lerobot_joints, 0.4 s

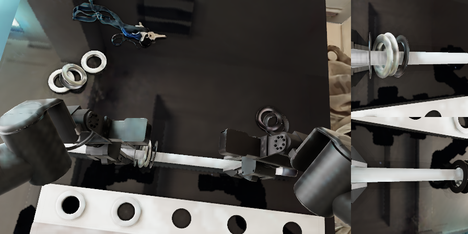R joints -31 -49 60 -115 -1 45 50, 348 -114 35, 1 43 -90, 100 1 2, 22. L joints -27 50 -56 -116 -3 45 -55, 345 130 36, 0 -41 -91, -100 0 0, 21. Camera 144 27 857, 35 0 -94, 11 -99 4
{"right_j1.pos": -30.5, "right_j2.pos": -48.8, "right_j3.pos": 60.0, "right_j4.pos": -114.8, "right_j5.pos": -1.2, "right_j6.pos": 45.0, "right_j7.pos": 50.5, "right_grip.pos": 21, "left_j1.pos": -26.5, "left_j2.pos": 50.4, "left_j3.pos": -55.7, "left_j4.pos": -115.8, "left_j5.pos": -3.1, "left_j6.pos": 45.1, "left_j7.pos": -54.9, "left_grip.pos": 20}

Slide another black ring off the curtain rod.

{"right_j1.pos": -30.0, "right_j2.pos": -48.2, "right_j3.pos": 60.2, "right_j4.pos": -112.9, "right_j5.pos": -1.5, "right_j6.pos": 43.4, "right_j7.pos": 50.2, "right_grip.pos": 42, "left_j1.pos": -25.8, "left_j2.pos": 50.0, "left_j3.pos": -56.1, "left_j4.pos": -114.6, "left_j5.pos": -3.3, "left_j6.pos": 43.9, "left_j7.pos": -54.0, "left_grip.pos": 42}
